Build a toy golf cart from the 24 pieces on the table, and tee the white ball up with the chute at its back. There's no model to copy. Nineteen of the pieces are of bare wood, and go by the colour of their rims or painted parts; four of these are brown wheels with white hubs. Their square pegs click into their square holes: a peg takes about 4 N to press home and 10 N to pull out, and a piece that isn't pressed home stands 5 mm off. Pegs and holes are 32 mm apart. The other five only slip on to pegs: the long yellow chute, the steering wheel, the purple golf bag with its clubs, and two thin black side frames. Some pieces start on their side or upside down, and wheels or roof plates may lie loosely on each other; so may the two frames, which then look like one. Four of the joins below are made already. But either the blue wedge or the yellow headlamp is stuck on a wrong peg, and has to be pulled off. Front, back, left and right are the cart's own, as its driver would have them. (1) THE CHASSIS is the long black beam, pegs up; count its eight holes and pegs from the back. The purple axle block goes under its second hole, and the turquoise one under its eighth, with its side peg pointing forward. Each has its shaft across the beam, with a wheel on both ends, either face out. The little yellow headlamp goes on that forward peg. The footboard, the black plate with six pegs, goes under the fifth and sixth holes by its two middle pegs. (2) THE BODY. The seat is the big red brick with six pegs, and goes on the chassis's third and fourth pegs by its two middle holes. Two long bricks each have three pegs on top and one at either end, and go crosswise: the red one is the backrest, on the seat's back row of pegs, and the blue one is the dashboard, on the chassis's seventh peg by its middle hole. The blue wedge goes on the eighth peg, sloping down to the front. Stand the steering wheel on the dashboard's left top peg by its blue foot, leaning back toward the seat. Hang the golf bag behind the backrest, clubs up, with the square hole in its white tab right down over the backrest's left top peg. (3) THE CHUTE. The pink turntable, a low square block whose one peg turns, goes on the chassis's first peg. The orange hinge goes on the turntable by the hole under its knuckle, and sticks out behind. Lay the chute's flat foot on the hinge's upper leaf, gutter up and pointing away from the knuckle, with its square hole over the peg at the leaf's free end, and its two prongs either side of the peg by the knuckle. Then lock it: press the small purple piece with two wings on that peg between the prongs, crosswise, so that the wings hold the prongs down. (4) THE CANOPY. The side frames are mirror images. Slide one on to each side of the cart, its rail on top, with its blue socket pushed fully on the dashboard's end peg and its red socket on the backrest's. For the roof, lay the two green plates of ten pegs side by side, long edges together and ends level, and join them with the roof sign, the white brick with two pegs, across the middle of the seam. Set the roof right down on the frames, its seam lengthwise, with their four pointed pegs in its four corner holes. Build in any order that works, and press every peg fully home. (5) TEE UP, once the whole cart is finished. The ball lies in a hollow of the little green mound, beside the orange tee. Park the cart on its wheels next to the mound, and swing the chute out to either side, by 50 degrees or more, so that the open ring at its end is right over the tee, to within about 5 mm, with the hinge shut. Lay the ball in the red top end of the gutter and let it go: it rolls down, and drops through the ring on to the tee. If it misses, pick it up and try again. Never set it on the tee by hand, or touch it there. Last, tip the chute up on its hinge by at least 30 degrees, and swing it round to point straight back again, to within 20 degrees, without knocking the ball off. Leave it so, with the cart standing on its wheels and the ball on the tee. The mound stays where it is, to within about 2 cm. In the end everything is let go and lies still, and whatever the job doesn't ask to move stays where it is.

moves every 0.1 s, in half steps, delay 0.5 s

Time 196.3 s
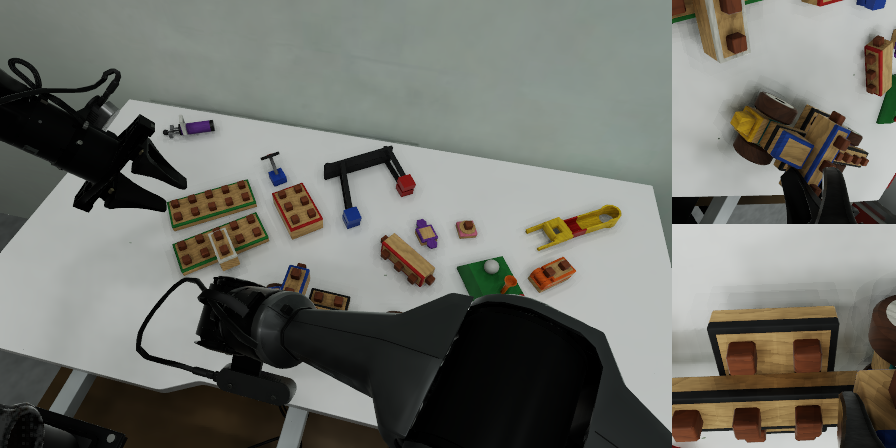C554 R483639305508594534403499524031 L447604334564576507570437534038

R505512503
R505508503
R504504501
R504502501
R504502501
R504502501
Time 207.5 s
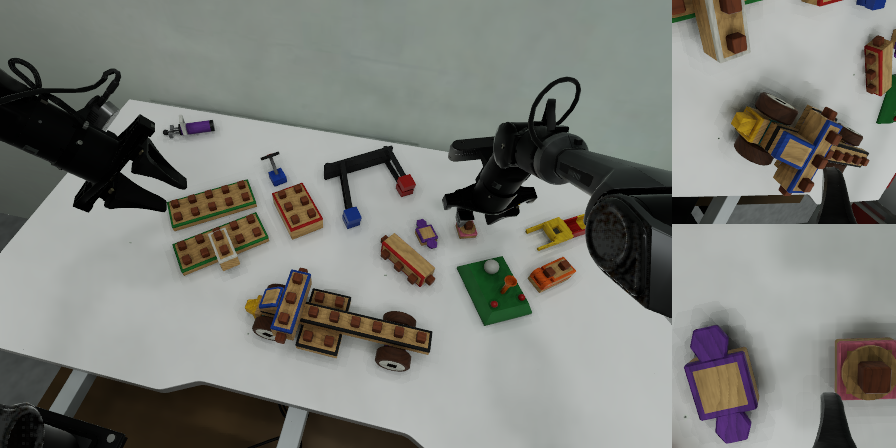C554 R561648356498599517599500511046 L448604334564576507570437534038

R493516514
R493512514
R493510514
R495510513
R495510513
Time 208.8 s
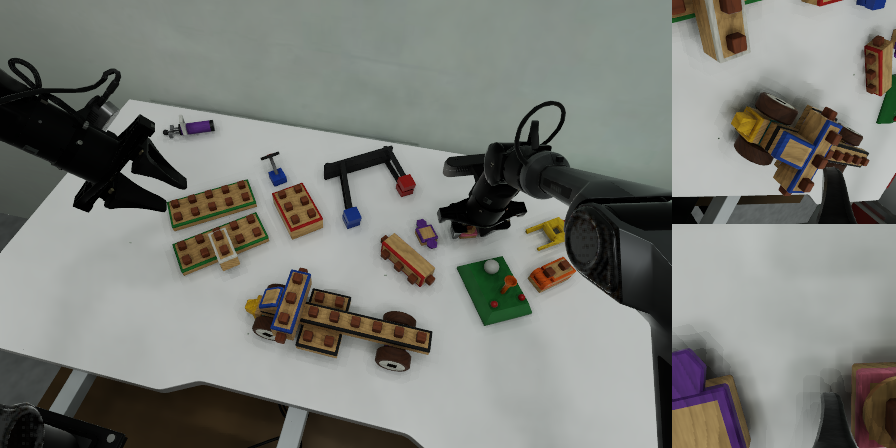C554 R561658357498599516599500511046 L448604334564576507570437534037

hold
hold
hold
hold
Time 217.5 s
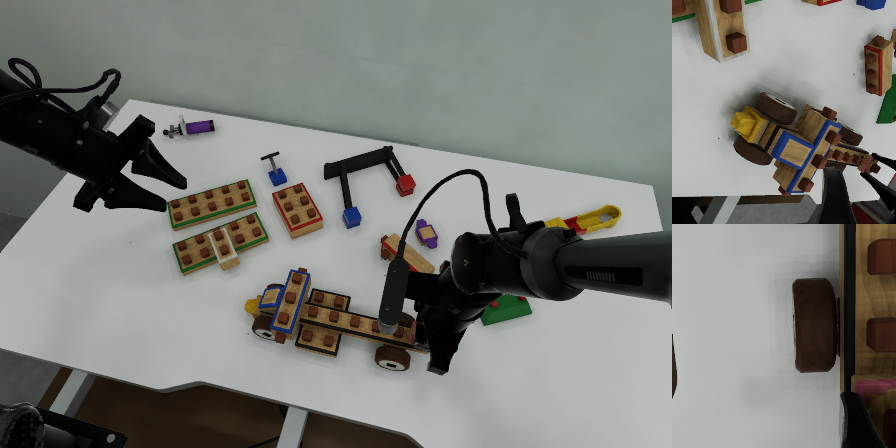C554 R531641302483598504524500597030 L448604334564576507570437534037

R508526480493498495490
R511524475491498496490
R511524475491498496490
R512524477491498496490
R506508489497498496490
R500492502502500500490
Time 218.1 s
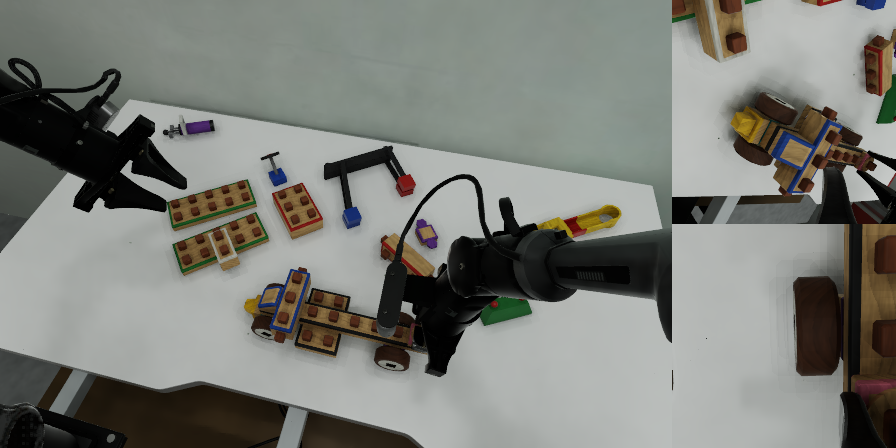C554 R531642301483598504523500597030 L448604334564576507570437534037

R500494500
R500496500
R500496500
R500496500
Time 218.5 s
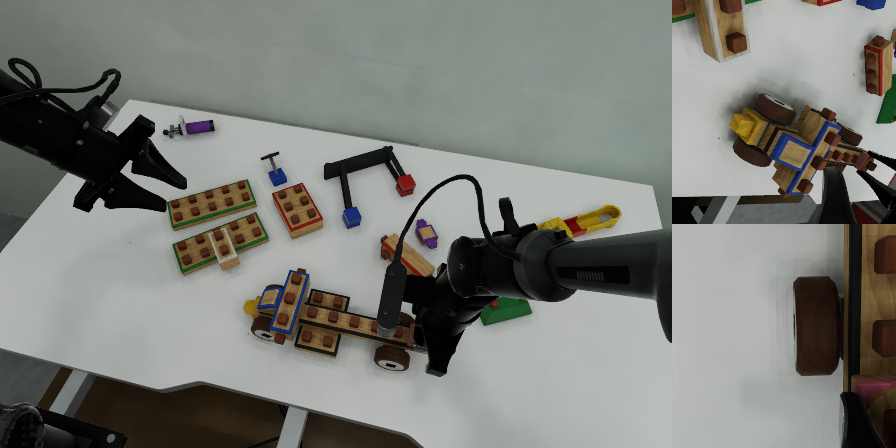C554 R531642302483598504522500598030 L448604334564576507570437534037

R502496500
R500496500
R500496500
R500496500
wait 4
R500498500500500500514
R500498500500500500512
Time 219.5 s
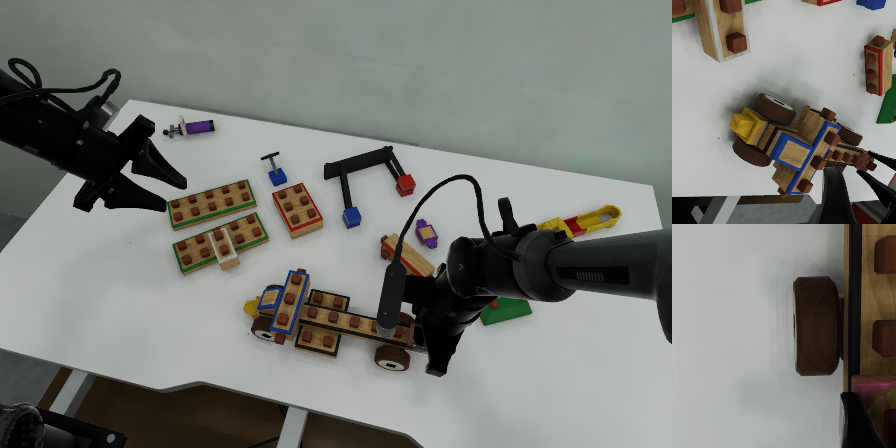C554 R531642302484599504522500598030 L448604334564576507570437534037

R500498500500500500509
hold
R502504498
hold
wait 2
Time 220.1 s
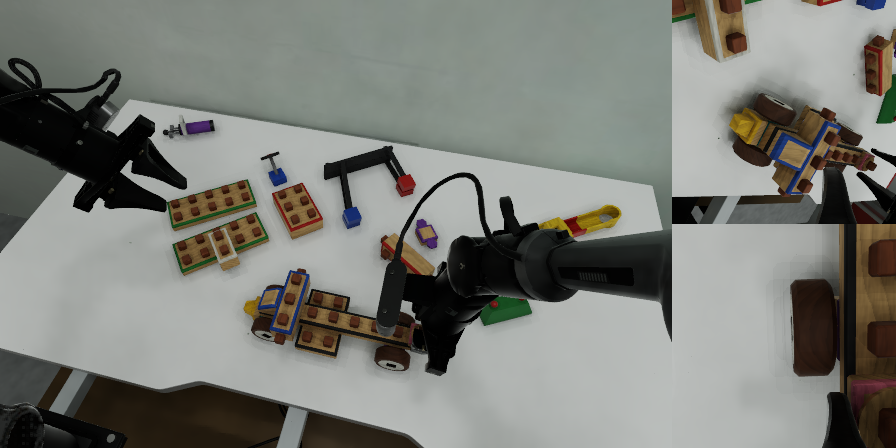C554 R530641302483598505523499597041 L448604334564576507570437534037

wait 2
R505474497500500500538
R511446496500500500538
R534422507498510498523
R553412520497520496500
R572434532495530497500
R579458537495534495500
R572476534495532495500
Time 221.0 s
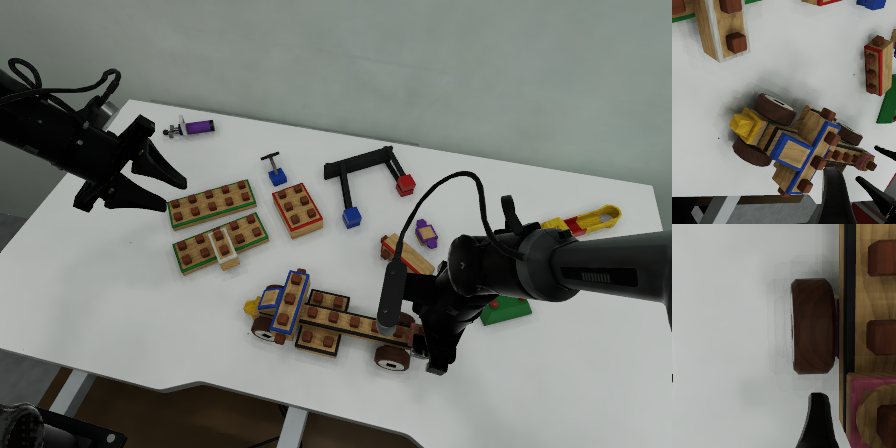C554 R531639301483598505521499598074 L448604334564576507570437534037

R572486534495532495500
R575492536495532495500
R570498533495530497500
R572504532493532497500
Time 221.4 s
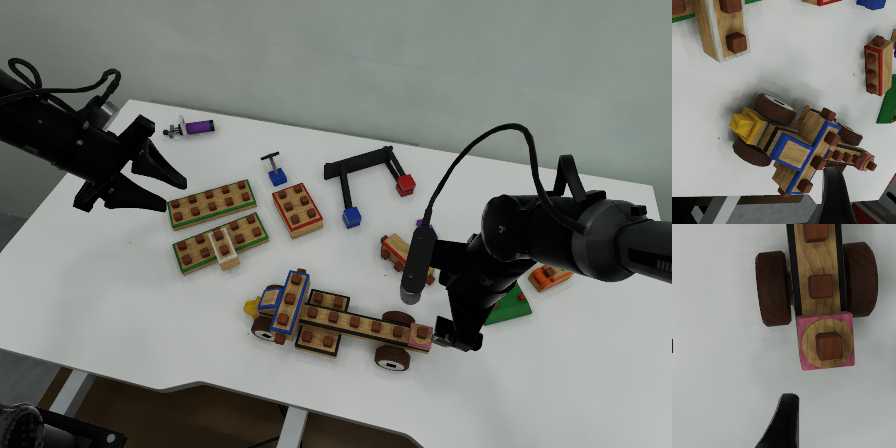C554 R540627306486599505534500594079 L448604334564576507570437534037

R574506534493534495500
R570508531493532495500
R572512532495532495500
R574514534495532495500
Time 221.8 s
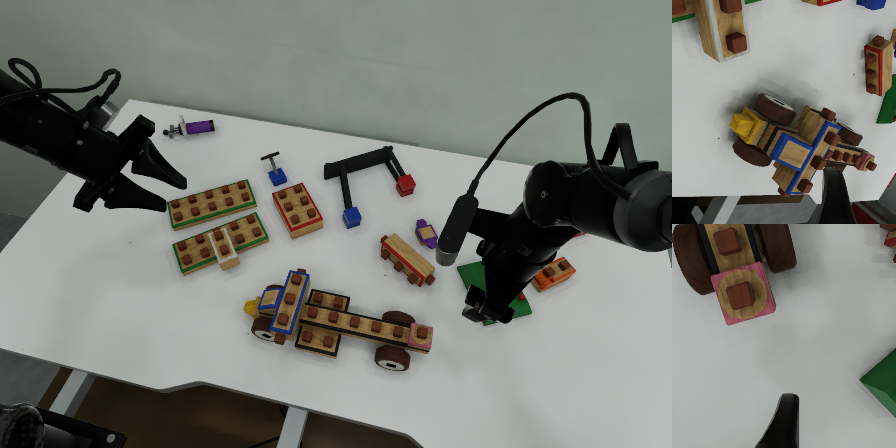C554 R552625313489599506549500587079 L448604334564576507570437534037

R570514533493530497500
R572520532493532497500
R572524532493532495500
R570526531495532495500
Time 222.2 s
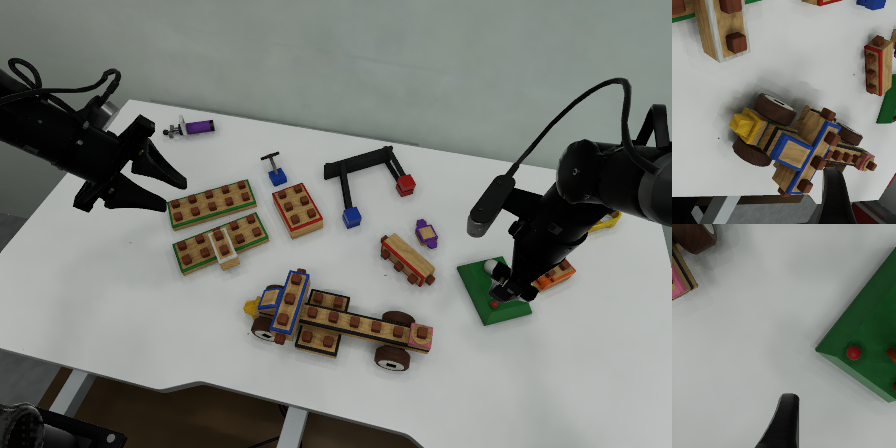C554 R564626320493600505565501576079 L448604334564576507570437534037

R569534529495532495500
R567542529495530497500
R562544526495528497500
R546532517496520499500
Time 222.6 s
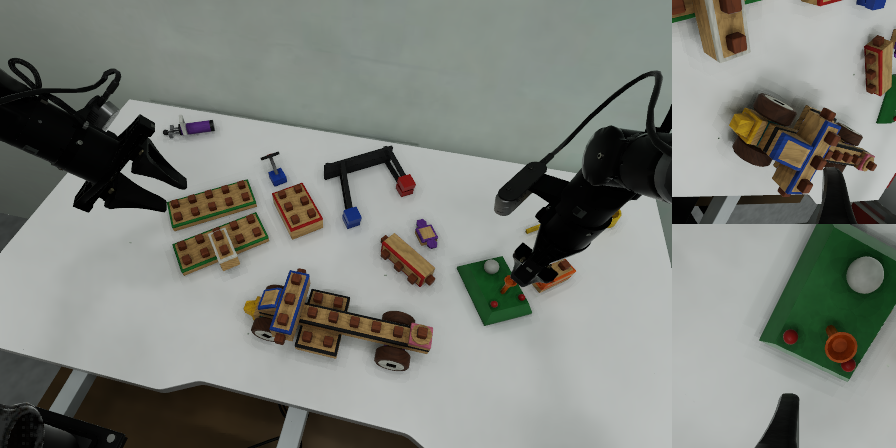C554 R576630326496600504577501563079 L448604334564576507570437534037

R531532510496514499500
R522534506498510498500
R519536504498510498500
R517532505500508500500
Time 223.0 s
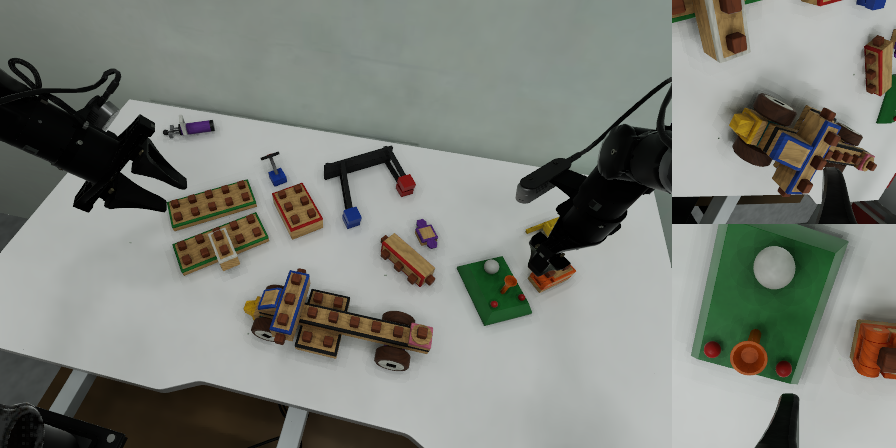C554 R585636331499600502585500552079 L448604334564576507570437534037

R516524507502508500500
R516520509502506500500
R514518509502506500500
R514518507502506500500
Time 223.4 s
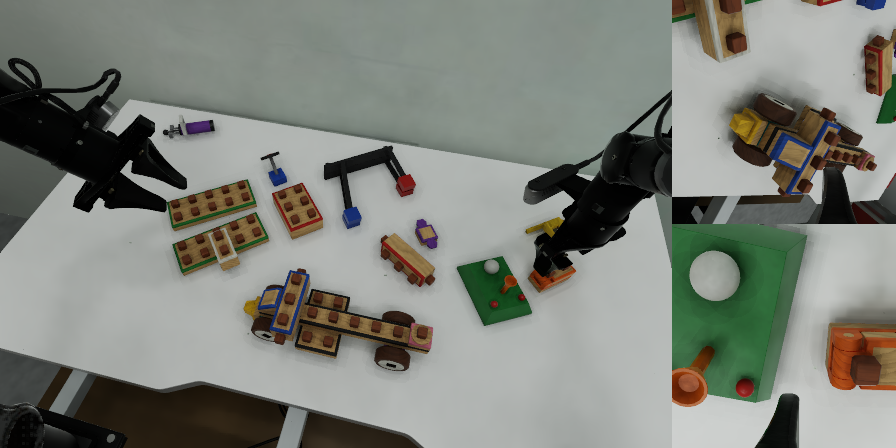C554 R588641332499600499588501547079 L448604334564576507570437534037

R514518507502506500500
R512516508502506500500
R509510506
R509504504
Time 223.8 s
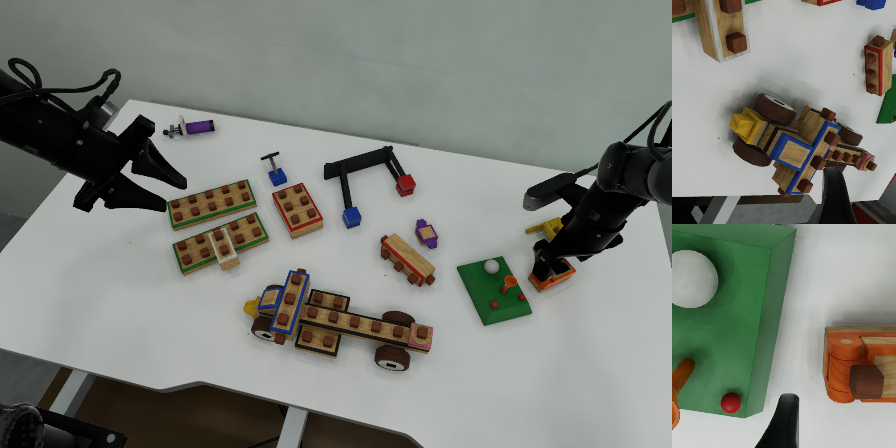C554 R590646332499600498589501545079 L448604334564576507570437534037

R507500505
R507500505
R507500505
R507500503
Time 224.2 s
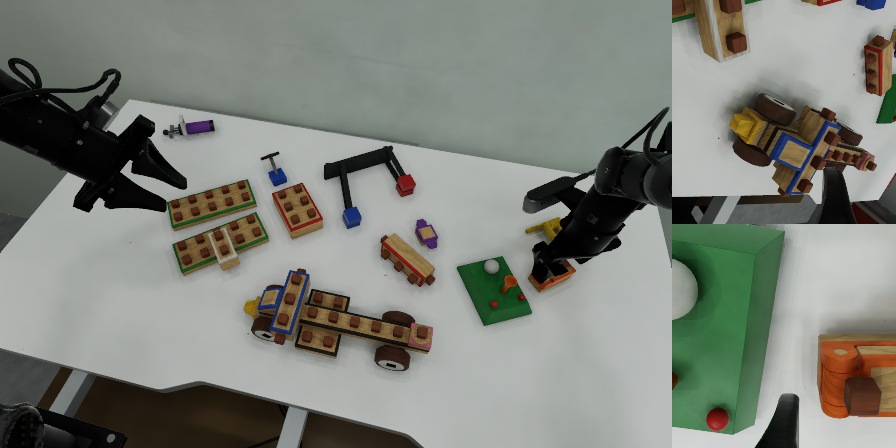C554 R591648333499600498590501544079 L448604334564576507570437534037

R504502501
hold
hold
hold
hold
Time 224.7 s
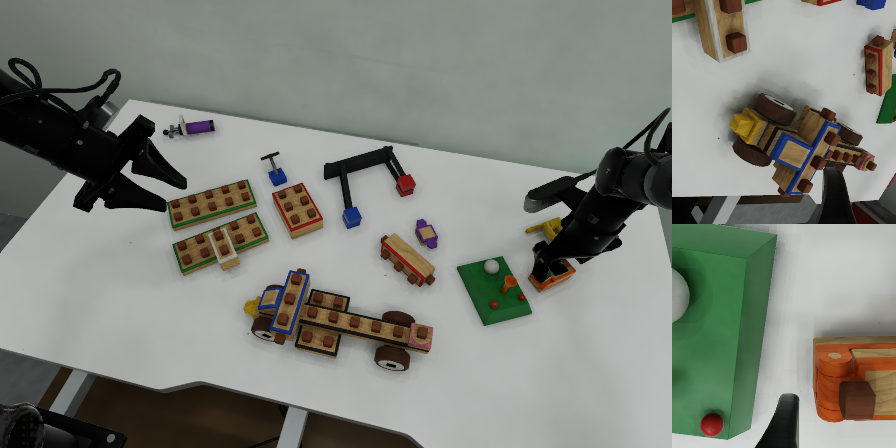C554 R592648333500600499590501543079 L448604334564576507570437534037

R498514500
R496528501502498500500
R496534503
R496524501
R493520497
R493518495
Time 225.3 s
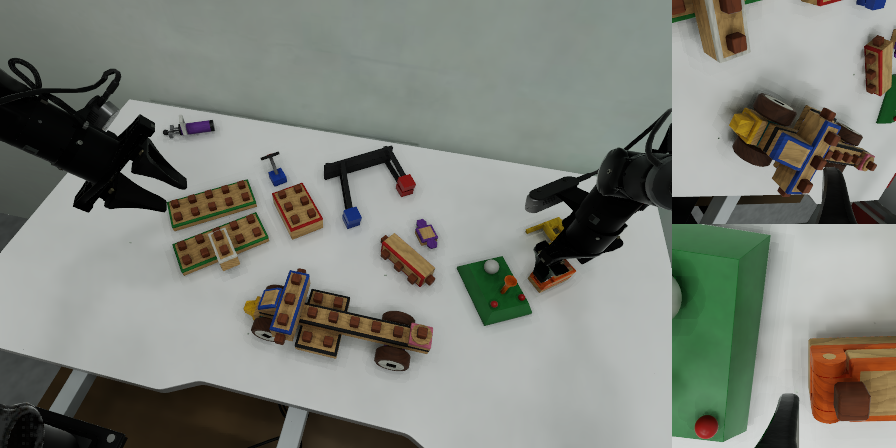C554 R592649334500600499591500542079 L448604334564576507570437534037

R493520495
R493522495
R493522495
R493522495
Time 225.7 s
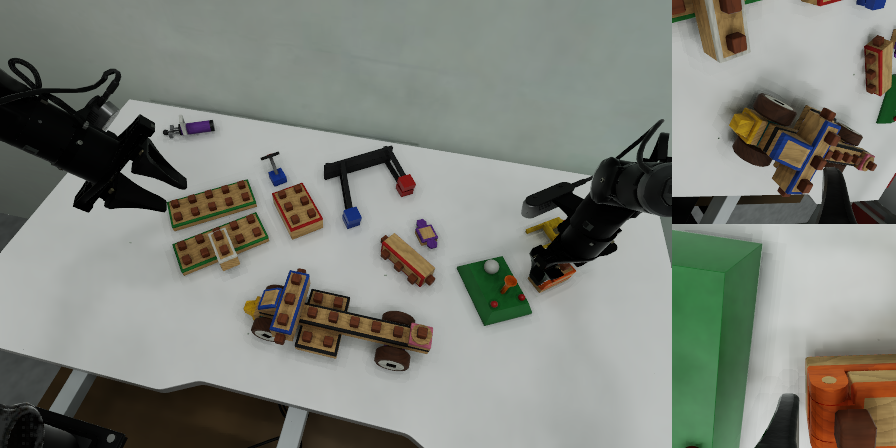C554 R592653334500600501591500542079 L448604334564576507570437534037

R493516497
R493508497
R494502499
R494500499
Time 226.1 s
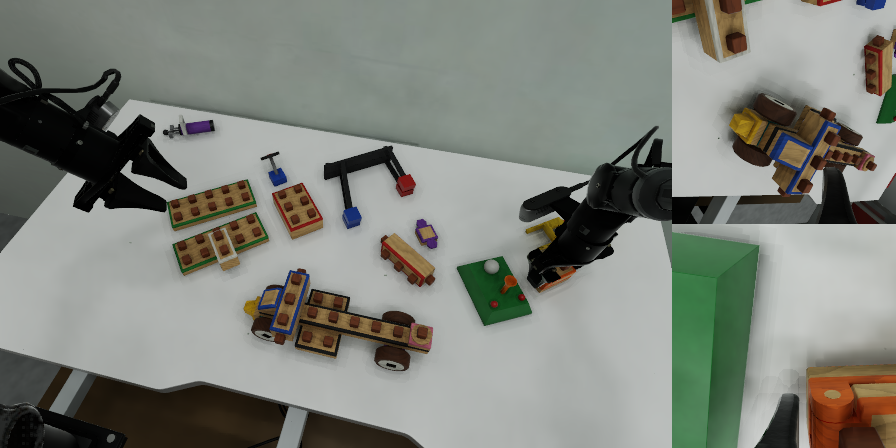C554 R592656334500600501591500542079 L448604334564576507570437534037

R494500499
R494500499
R494500499
R496500499
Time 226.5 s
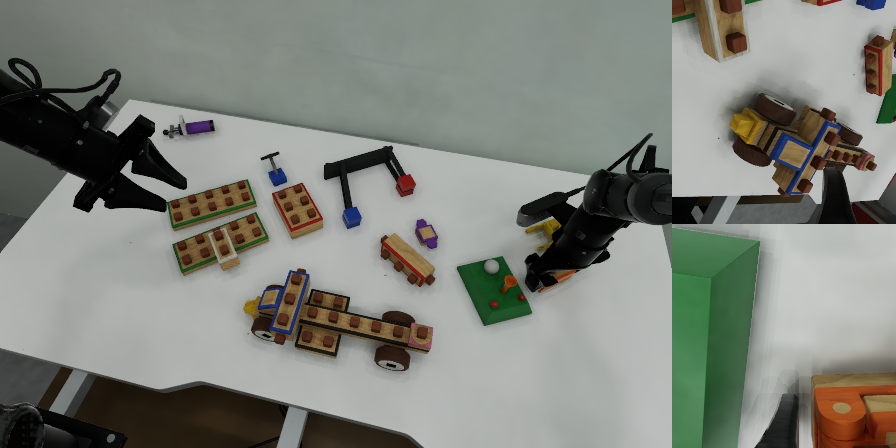C554 R592657334500600500591500542079 L448604334564576507570437534037

hold
R498500498500500500460
R498500498500500500460
R498500498500500500460
R498500498500500500460
R498500498500500500460
R498500498500500500460
hold
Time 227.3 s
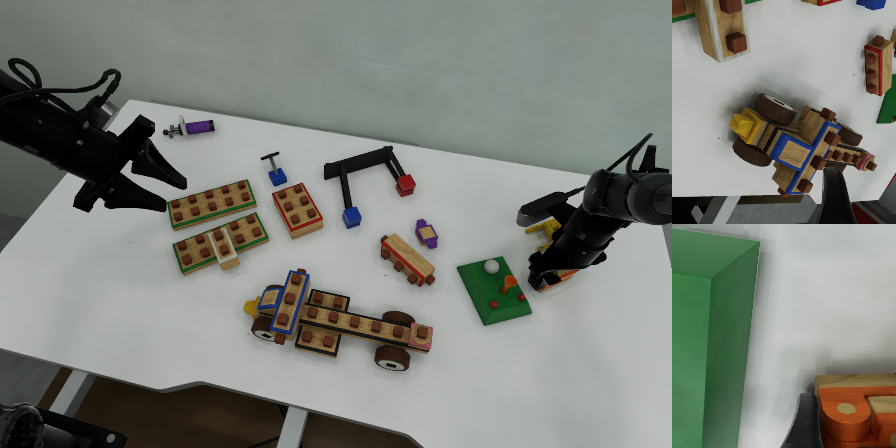C554 R592657334500600500591500542063 L448604334564576507570437534037

hold
hold
hold
hold
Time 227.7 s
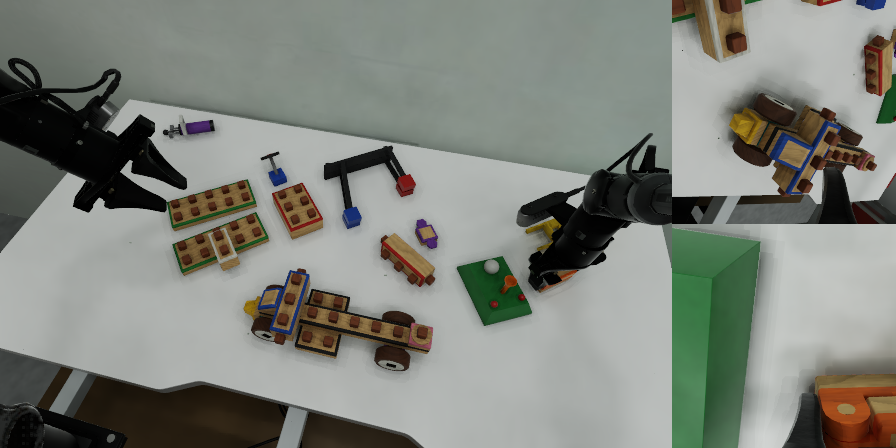C554 R592657334500600500591500542063 L448604334564576507570437534037

hold
R500474498
R500444498
R491408494500504500490
R482384489500508500490
R458384474498516500490
R441394461498522500490
R434420454498524500490
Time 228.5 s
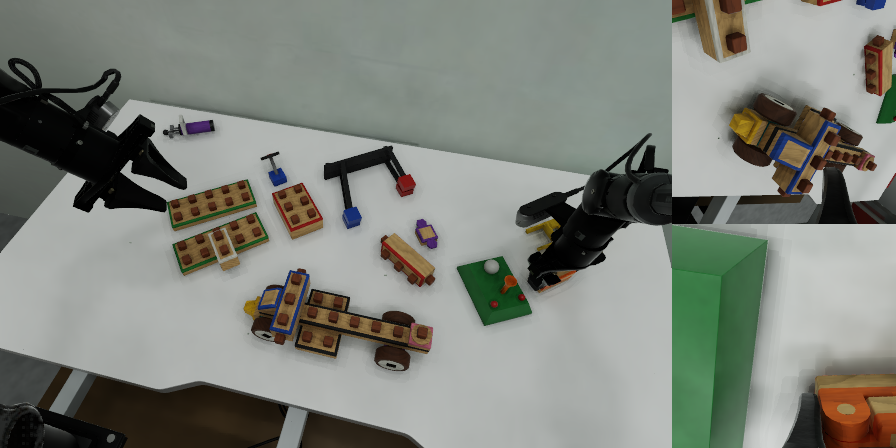C554 R591653334500600501591500542063 L448604334564576507570437534037

R436440456498524500490
R441454459498524500490
R441462459498524500490
R438466458500524500490
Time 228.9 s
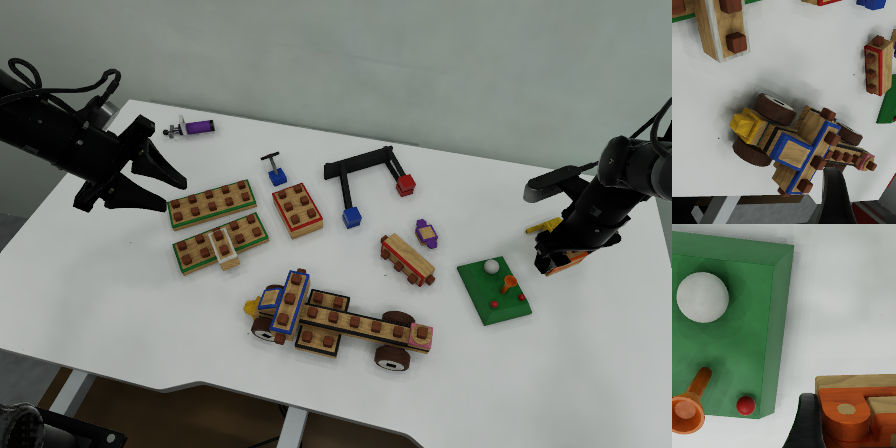C554 R585637331500600501593500536063 L448604334564576507570437534037

R439470459500524500490
R437476460500526500490
R435480460500526500490
R435482462502526500490
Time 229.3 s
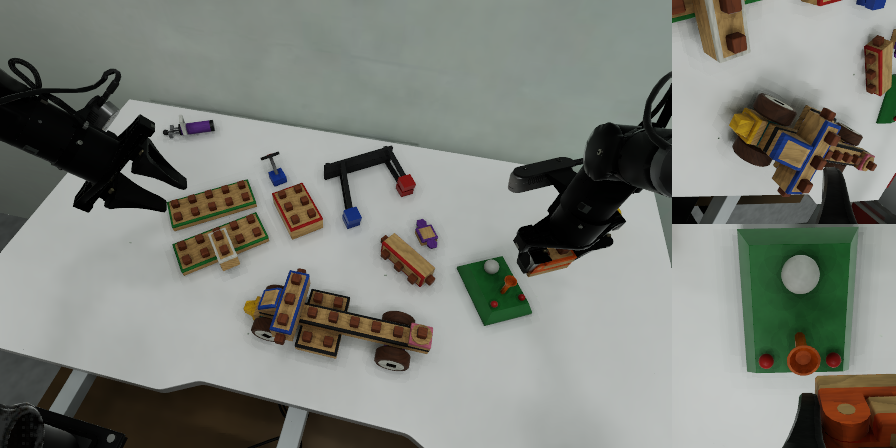C554 R572628323500600500598500522063 L448604334564576507570437534037

R433488463502526500490
R433492463502528500490
R434494467504526499490
R434502467504526499490
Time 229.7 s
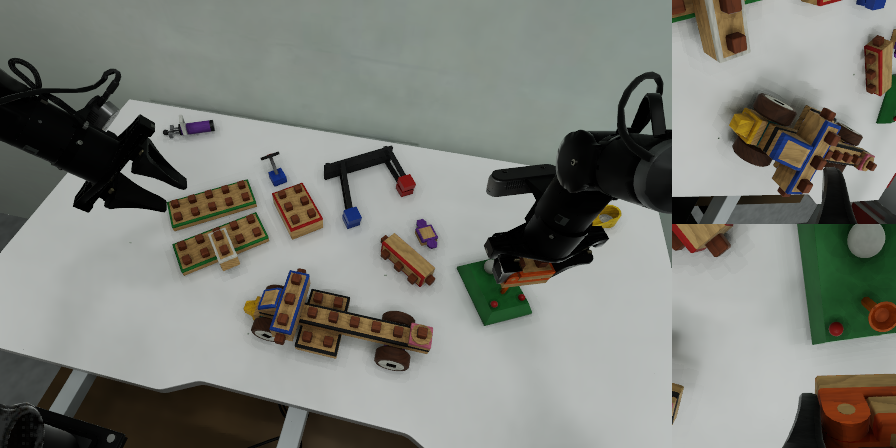C554 R560625315500600499600500509063 L448604334564576507570437534037

R436506468504526499490
R443510471504524501490
R460506482504518501490
R474514491504512501490
